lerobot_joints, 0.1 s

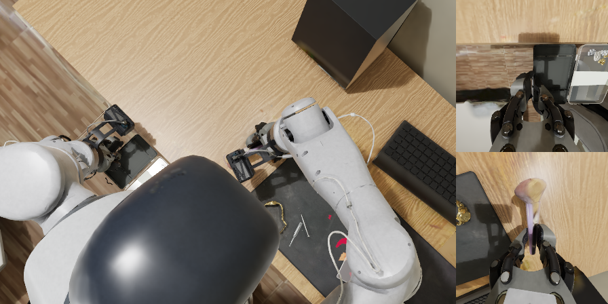R joints 10 -89 -36 -73 -83 -49 -22, 348 70 53, -25 25 -94, 30 94 17, 18. L joints 163 -52 -100 -142 56 21 -33, 104 309 20, 38 -1 -93, 0 -100 1, 1. Camera 143 -32 1275, 12 12 -99, 70 -72 0
{"right_j1.pos": 10.2, "right_j2.pos": -88.8, "right_j3.pos": -35.5, "right_j4.pos": -72.6, "right_j5.pos": -83.5, "right_j6.pos": -48.7, "right_j7.pos": -22.5, "right_grip.pos": 15, "left_j1.pos": 163.3, "left_j2.pos": -52.0, "left_j3.pos": -100.5, "left_j4.pos": -141.6, "left_j5.pos": 55.9, "left_j6.pos": 21.1, "left_j7.pos": -33.0, "left_grip.pos": 1}

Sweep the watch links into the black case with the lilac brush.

{"right_j1.pos": 7.4, "right_j2.pos": -94.2, "right_j3.pos": -38.3, "right_j4.pos": -61.9, "right_j5.pos": -87.0, "right_j6.pos": -49.6, "right_j7.pos": -30.8, "right_grip.pos": 0, "left_j1.pos": 156.0, "left_j2.pos": -50.5, "left_j3.pos": -102.3, "left_j4.pos": -141.3, "left_j5.pos": 53.7, "left_j6.pos": 21.6, "left_j7.pos": -40.6, "left_grip.pos": 0}
